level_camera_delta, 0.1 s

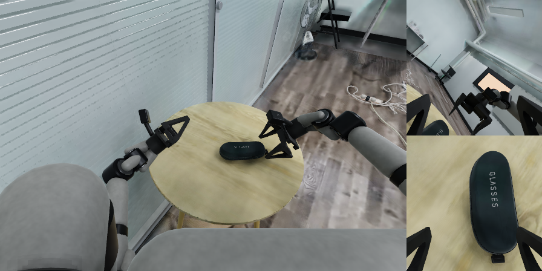R 211 515 449, -70 71 -2, -3 0 100, 89. L -55 416 467, 78 -41 48, 8 -70 -71, 89. Base. Camera 610, 0 72 70, 100 0 0

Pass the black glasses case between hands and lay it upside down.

R500500500500500500499 L500500500500500500500 B510499503
